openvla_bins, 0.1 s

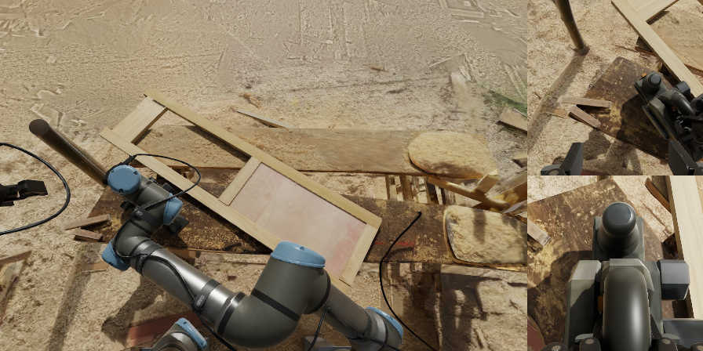R -436 76 964, -28 20 94, 61 -72 33, 34. L -574 51 650, -13 8 99, 94 -32 15, 74. Camera 1081, 0 -43 -90

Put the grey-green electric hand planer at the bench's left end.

124 129 128 127 127 127 1 128 128 128 128 128 128 216
